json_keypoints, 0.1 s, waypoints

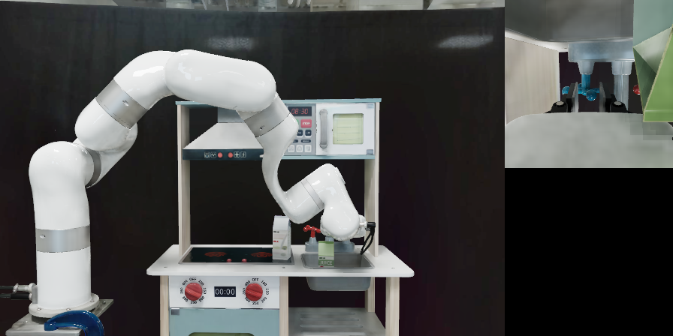R 592 315 62, 20 95 -24, -98 21 1, 25. Camera 385 -857 269, -3 100 -4, 100 3 -1
{"arm": {"points": [568.0, 201.2, 91.1, 614.2, 310.5, 62.3, 570.0, 320.0, 62.6]}}

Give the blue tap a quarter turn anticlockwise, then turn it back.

{"arm": {"points": [584.2, 199.6, 92.2, 628.0, 309.3, 63.5, 590.3, 317.6, 63.5]}}
